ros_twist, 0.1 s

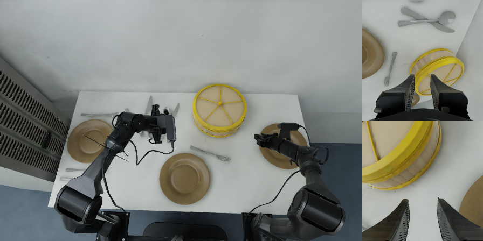R 354 -324 119, 61 39 -69, 17 -92 -36, 28. L 363 76 215, 35 -41 -84, 93 8 35, 25. Camera 12 -1 990, 43 2 -90, 1 -100 -2

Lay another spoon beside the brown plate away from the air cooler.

right_twist: {linear: {x: 0.021, y: 0.058, z: 0.009}, angular: {x: -0.23, y: -0.05, z: 0.33}}
right_gripper: {position: 0.028}
left_twist: {linear: {x: 0.025, y: 0.100, z: 0.081}, angular: {x: -0.06, y: -0.19, z: 0.26}}
left_gripper: {position: 0.025}
